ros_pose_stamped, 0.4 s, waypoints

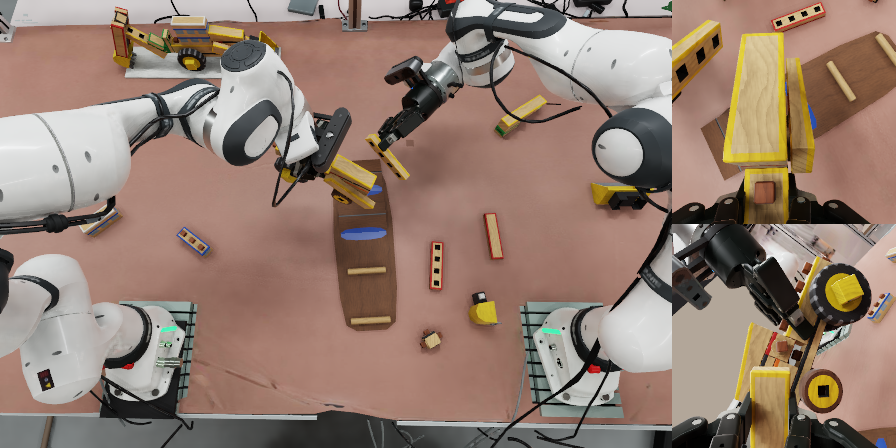R 397 -50 260, -74 67 -7, 41 37 -83, 31. L 349 78 251, -5 -28 -96, -90 42 -8, 32. Camera -49 27 1057, 31 3 -95, 0 -100 -3
right_pose: {position: {x: 0.3974, y: -0.0495, z: 0.2595}, orientation: {x: -0.554, y: -0.475, z: 0.087, w: 0.678}}
right_gripper: {position: 0.0313}
left_pose: {position: {x: 0.3490, y: 0.0778, z: 0.2510}, orientation: {x: 0.526, y: -0.838, z: 0.108, w: 0.095}}
left_gripper: {position: 0.0323}

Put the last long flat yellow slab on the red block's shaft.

right_pose: {position: {x: 0.3965, y: -0.0315, z: 0.2564}, orientation: {x: -0.511, y: -0.510, z: 0.086, w: 0.687}}
right_gripper: {position: 0.0000}
left_pose: {position: {x: 0.3570, y: 0.0647, z: 0.2483}, orientation: {x: 0.465, y: -0.874, z: 0.096, w: 0.103}}
left_gripper: {position: 0.0000}
